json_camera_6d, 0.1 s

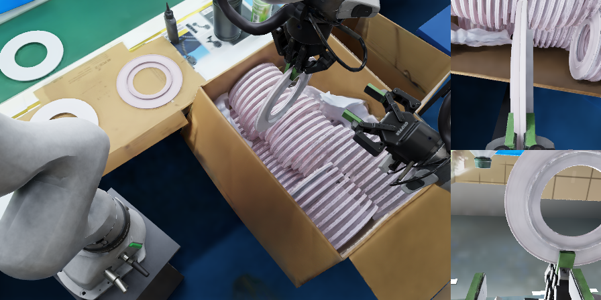R 270 -101 710, -73 -62 28, -68 71 -19, 71. L 133 -156 684, -4 41 91, 73 64 -25, 10. Camera 863, 0 -42 -91
{"right": {"position": [0.270, -0.101, 0.710], "rotation": [0.084, 0.331, 0.940, -0.681, 0.708, -0.188], "gripper": 0.071}, "left": {"position": [0.133, -0.156, 0.684], "rotation": [0.684, -0.650, 0.330, 0.728, 0.637, -0.254], "gripper": 0.010}}

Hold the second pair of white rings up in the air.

{"right": {"position": [0.257, -0.121, 0.724], "rotation": [0.094, 0.326, 0.941, -0.681, 0.710, -0.178], "gripper": 0.072}, "left": {"position": [0.142, -0.157, 0.665], "rotation": [0.685, -0.660, 0.307, 0.728, 0.623, -0.285], "gripper": 0.000}}
